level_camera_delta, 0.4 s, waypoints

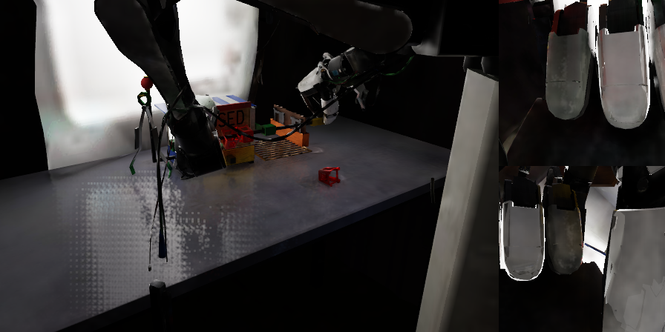R 197 303 1060, -17 98 6, 46 13 -88, 14, tips 41 90 66, 42 50 71, 27 74 5, 41 73 -7, 56 69 -19. L -97 306 864, 48 59 65, -26 -61 75, 30, tips 34 -101 74, 36 -45 77, 19 -74 13, 33 -75 -2, 47 -74 -14. Camera 412, 0 38 92, 100 0 0

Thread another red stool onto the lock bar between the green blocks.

R500500500500500500486t500500500i500500500 L494502514500500500470t500500500
